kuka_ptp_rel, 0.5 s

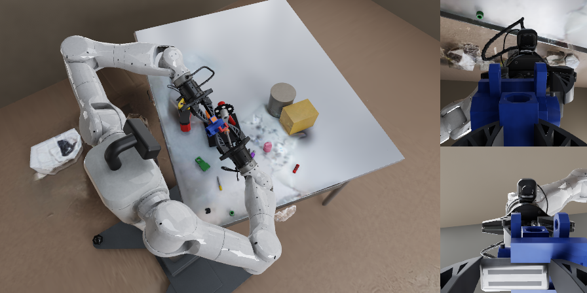R joints -35 -46 -1 -87 -87 42 -60, 364 35 284, -6 87 49, -99 -9 4, 52. L joints -56 -15 57 -119 101 -14 49, 340 86 317, 7 -86 -50, 99 11 -4, 25. Camera -6 -449 1199, 30 41 -86, 81 -59 0

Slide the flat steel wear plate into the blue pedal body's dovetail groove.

R: PTP_REL {A1 -2.51, A2 0.97, A3 2.95, A4 -1.65, A5 -2.46, A6 -1.13, A7 0.99}
R: GRIP(11.3)
L: PTP_REL {A1 -0.19, A2 0.13, A3 0.00, A4 -0.16, A5 0.08, A6 -0.32, A7 -0.21}
L: GRIP(0.0)
